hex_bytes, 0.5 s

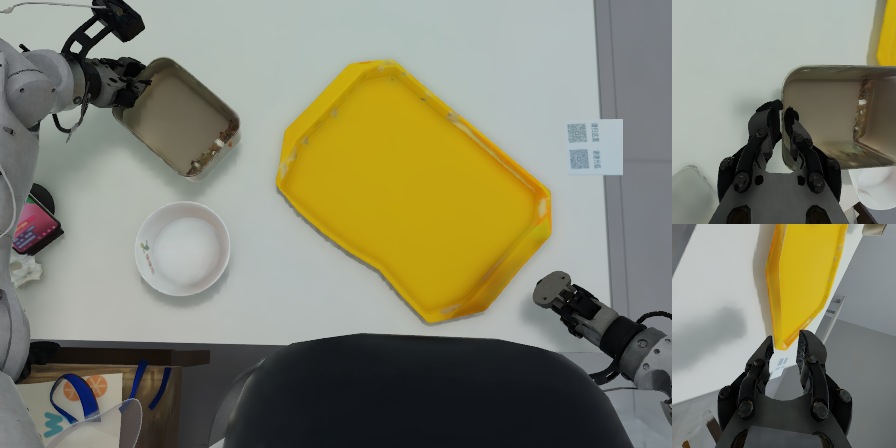R 310 958 79, -60 57 56, -42 -82 38, 32. L -302 938 398, 40 85 36, 75 -8 -65, 2. Camera 1040, 0 98 19, 100 0 0

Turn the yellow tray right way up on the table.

800800800800800800B8491EB519087F7804806FFF
